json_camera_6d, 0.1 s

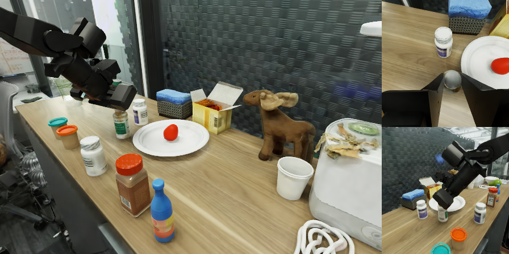R -207 -57 590, 28 43 86, 90 19 -40, 23. Camera 308, -1 -90 -45
{"arm": {"position": [-0.207, -0.057, 0.590], "rotation": [0.335, -0.882, 0.330, 0.898, 0.193, -0.395], "gripper": 0.023}}

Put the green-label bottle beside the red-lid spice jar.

{"arm": {"position": [-0.207, -0.076, 0.577], "rotation": [0.334, -0.884, 0.327, 0.898, 0.193, -0.395], "gripper": 0.014}}
